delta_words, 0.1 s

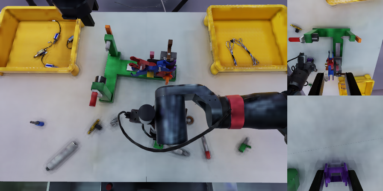R 57 586 71, 0 100 5, 17 -5 98, 37. L -119 287 278, 7 100 -1, 11 0 99, 33. Camera 602, 0 96 29, 100 0 0

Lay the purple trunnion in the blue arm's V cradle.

R right 2 up 3 away 3 tipnear 1 close 37 L up 2 tipaway 0 open 1
